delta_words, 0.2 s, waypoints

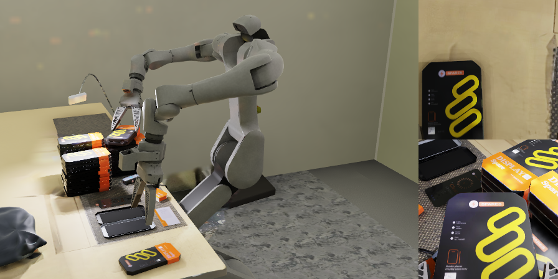R -370 694 2039, -13 71 -69, -98 0 19, 97. L -213 746 1371, -18 98 -10, -47 0 88, 117. Base. Camera 887, 0 34 94, 100 0 0

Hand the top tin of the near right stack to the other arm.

R right 10 up 30 tipaway 0 close 10 L away 1 tipaway 0 open 1 B500500500
